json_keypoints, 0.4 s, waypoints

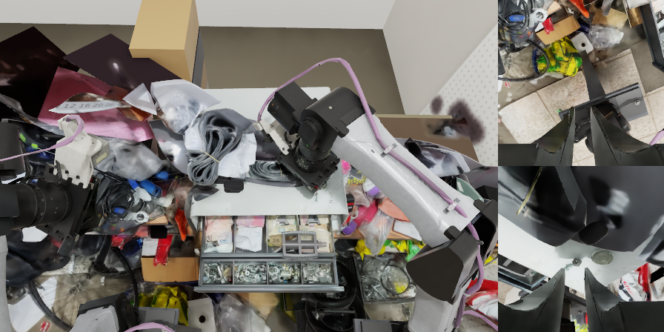R 281 -81 1333, 11 2 -99, 73 -68 7, 18. L 160 322 1423, 43 -20 -88, -37 -93 3, 14. Camera -8 46 1953, 47 2 -88, 5 -100 1
{"right": {"points": [268.1, -82.7, 1452.7, 267.5, -67.9, 1332.1, 295.2, -93.9, 1334.8]}, "left": {"points": [107.7, 346.5, 1527.9, 153.5, 306.4, 1423.1, 166.3, 337.9, 1422.1]}}

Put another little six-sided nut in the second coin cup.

{"right": {"points": [268.4, -85.9, 1442.8, 267.3, -72.4, 1322.1, 294.2, -97.6, 1324.7]}, "left": {"points": [107.8, 346.7, 1527.8, 153.7, 306.6, 1423.1, 166.3, 337.5, 1422.1]}}
